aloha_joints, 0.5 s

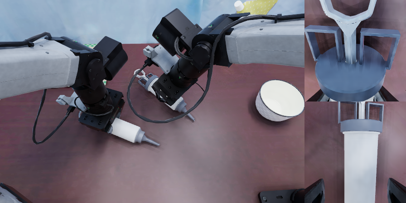R joints 44 108 77 -40 0 -1, 298 -15 67, 23 23 -94, 72 -70 0, 69. L joints -33 94 56 -50 7 -98, 219 141 34, -5 -12 -99, 90 -43 1, 43. Camera -11 56 535, 50 -5 -86, -6 -100 2
[-0.581, 1.646, 0.975, -0.874, 0.126, -1.707, 0.44, 0.775, 1.877, 1.338, -0.701, -0.005, -0.019, 0.70]

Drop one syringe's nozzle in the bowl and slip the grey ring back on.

[-0.585, 1.650, 0.940, -0.845, 0.119, -1.716, 0.33, 0.912, 1.572, 0.952, -0.296, -0.043, -0.054, 0.65]
